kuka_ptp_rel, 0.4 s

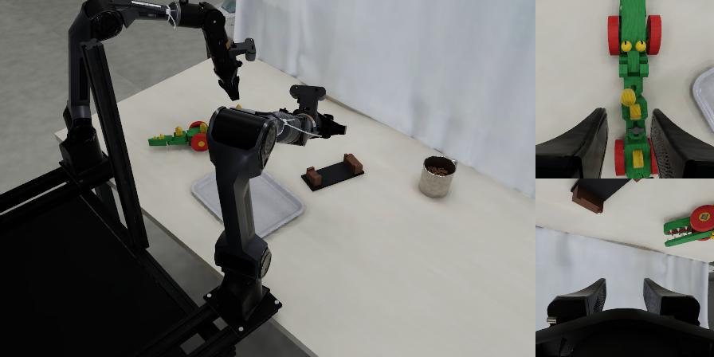R joints 6 86 -43 -7 -9 3, 393 -142 199, 79 34 -51, -42 91 -5, 43. L joints -20 106 -84 -6 61 21, 379 144 159, 17 -15 -97, -62 -79 2, 35. Camera -424 -796 967, 52 52 -68, 71 -70 0

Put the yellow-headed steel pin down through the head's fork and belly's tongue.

R: PTP_REL {A1 -11.32, A2 -16.11, A3 8.47, A4 1.27, A5 13.76, A6 1.02}
R: GRIP(44.1)
L: PTP_REL {A1 -0.30, A2 0.76, A3 1.14, A4 0.35, A5 -1.84, A6 -0.38}
L: GRIP(34.1)
